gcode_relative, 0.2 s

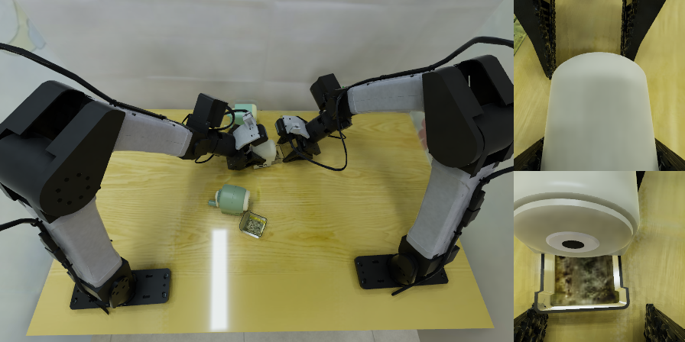R 332 -79 18, -8 68 -73, 99 14 2, 60. L 312 -6 42, 10 -80 -59, -99 -13 0, 49. Camera -36 39 609, 46 -5 -89, -6 -100 3

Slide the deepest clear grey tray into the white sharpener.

T1 G91 G1 X0.8 Y-4.4 Z-0.8 A0.7 B0.1 C-0.2 S60.4
T2 G91 G1 X0.0 Y0.0 Z0.0 A0.0 B0.0 C0.0 S42.0
